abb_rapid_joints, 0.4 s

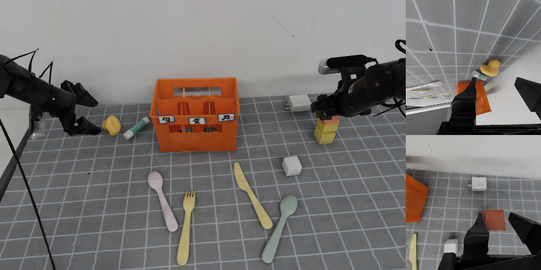R joints 6 114 -78 -5 24 6, 499 -251 92, 55 4 -84, 8 -100 0, 57. L joints 15 138 -113 -37 66 -76, 528 318 72, 31 -50 -81, 94 28 19, 78. Camera 11 31 568, 67 3 -74, -1 -100 -4
T_ROB_R: MoveAbsJ [6.4,113.8,-78.1,-5.1,23.9,6.0], vmax, fine, tool0;
T_ROB_R: g_MoveTo 57.3;
T_ROB_L: MoveAbsJ [15.0,137.8,-113.3,-36.9,65.6,-76.1], vmax, fine, tool0;
T_ROB_L: g_MoveTo 78.0;

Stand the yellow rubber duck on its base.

T_ROB_R: MoveAbsJ [6.3,109.7,-78.9,-4.0,28.9,5.0], vmax, fine, tool0;
T_ROB_R: g_MoveTo 57.5;
T_ROB_L: MoveAbsJ [12.0,141.2,-119.1,-32.7,66.2,-76.2], vmax, fine, tool0;
T_ROB_L: g_MoveTo 78.5;
